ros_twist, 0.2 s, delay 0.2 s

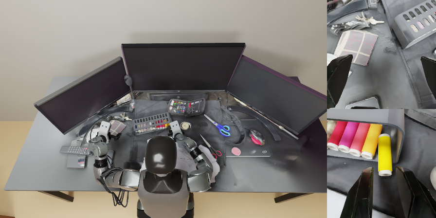R 372 -30 56, 74 34 -59, 41 -91 0, 23. L 282 298 172, 73 -25 -63, -30 -95 4, 82. Camera -188 -16 1130, 55 4 -83, 5 -100 -1

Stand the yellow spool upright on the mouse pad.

right_twist: {linear: {x: 0.009, y: 0.004, z: -0.039}, angular: {x: 0.00, y: 0.00, z: 0.00}}
right_gripper: {position: 0.024}
left_twist: {linear: {x: 0.000, y: 0.000, z: 0.000}, angular: {x: 0.00, y: 0.00, z: 0.00}}
left_gripper: {position: 0.082}
